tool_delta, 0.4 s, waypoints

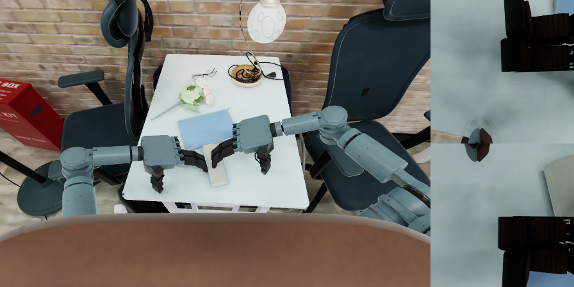R 106 590 326, 30 94 -15, 83 -34 -43, 144, tips -79 -42 124, -124 -202 93, -100 -217 86, -14 -81 62, 5 -92 53. L -139 623 292, -22 96 -19, 72 30 63, 145, tips -82 47 121, -117 209 88, -91 220 84, -12 82 61, 8 92 53. Base. Head 0 56. Camera 640, 0 82 57, 100 0 0

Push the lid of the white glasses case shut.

R500499504500499500501t500500500i500500500m500500499r500500500 L501501500500500501501t501500500i500501499m500501499r500500500l500500500 B499500499 E500499
